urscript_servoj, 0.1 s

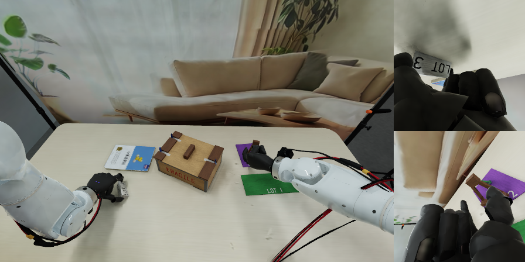R joints -43 -34 10 -78 -132 8 -16, 575 -255 112, 80 -26 -54, -32 -95 -2, 55, tips -20 -119 200, -17 -185 197, -20 -127 109, -5 -129 101, 11 -125 93. L joints 1 -62 92 -86 -47 6 65, 440 331 9, 14 -39 -91, 94 34 0, 67, tips -45 90 193, -40 170 192, -33 122 110, -15 126 104, -3 128 97. Camera 82 -11 704, 72 1 -70, 0 -100 -1
servoj([-0.7478, -0.5909, 0.1780, -1.3670, -2.3002, 0.1448, -0.2837]) # right
rq_move(109) # right
set_thumb([-0.020, -0.119, 0.200]) # right
set_index([-0.017, -0.185, 0.197]) # right
set_middle([-0.020, -0.127, 0.109]) # right
set_ring([-0.005, -0.129, 0.101]) # right
set_little([0.011, -0.125, 0.093]) # right
servoj([0.0150, -1.0883, 1.6003, -1.5086, -0.8283, 0.1082, 1.1307]) # left
rq_move(76) # left
set_thumb([-0.045, 0.090, 0.193]) # left
set_index([-0.040, 0.170, 0.192]) # left
set_middle([-0.033, 0.122, 0.110]) # left
set_ring([-0.015, 0.126, 0.104]) # left
set_little([-0.003, 0.128, 0.097]) # left

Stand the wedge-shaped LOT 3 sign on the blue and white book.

rq_move(100) # right
set_index([-0.017, -0.184, 0.196]) # right
set_little([0.011, -0.125, 0.092]) # right
servoj([-0.0135, -1.0857, 1.6114, -1.5360, -0.8247, 0.1109, 1.1305]) # left
rq_move(115) # left
